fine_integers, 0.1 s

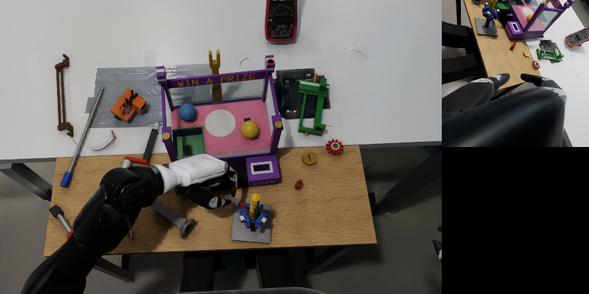R 270 -335 212, 54 61 -58, 84 -34 42, 15, tips -6 91 167, -6 133 176, -16 97 119, -34 98 119, -51 98 109. L 377 -14 93, -41 -55 -72, 81 -58 -2, 8, tips -13 100 168, -14 138 175, 1 103 122, 22 107 121, 38 110 118. Camera 149 -7 872, 40 1 -92, -3 -100 -3
27025,-33528,21206,-20559,-17114,-13606,1545,-565,9141,16721,-575,13332,17567,-1632,9655,11929,-3394,9763,11905,-5083,9776,10874,37700,-1403,9284,23527,12174,-9506,826,-1308,10013,16763,-1409,13757,17463,113,10309,12154,2183,10678,12083,3761,10985,11771

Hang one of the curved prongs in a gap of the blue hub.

27026,-33538,21216,-20562,-17110,-13613,2100,-565,9205,16698,-573,13251,17542,-1631,9655,11926,-3393,9764,11899,-5083,9776,10874,37582,-1691,8757,23475,12105,-9522,0,-1311,9981,16774,-1411,13780,17471,112,10310,12149,2183,10678,12083,3760,10985,11771
